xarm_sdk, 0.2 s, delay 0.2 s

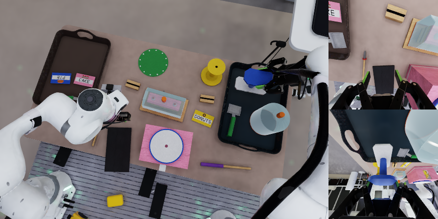R 639 -381 167, 0 64 -77, -100 0 0, 71. L 353 172 88, 1 0 -100, 21 -98 0, 82. Camera 232 -73 1048, 21 5 -98, 22 -98 0
right.set_servo_cartesian([638.9, -381.0, 167.1, 180.0, 40.0, -90.0])
right.set_gripper_position(689)
left.set_servo_cartesian([353.0, 172.0, 88.1, 179.9, -0.4, 11.9])
left.set_gripper_position(792)

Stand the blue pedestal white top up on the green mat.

right.set_servo_cartesian([638.7, -381.0, 167.2, 180.0, 40.0, -90.0])
right.set_gripper_position(302)
left.set_servo_cartesian([351.9, 172.5, 95.6, 179.8, -0.4, 12.0])
left.set_gripper_position(790)
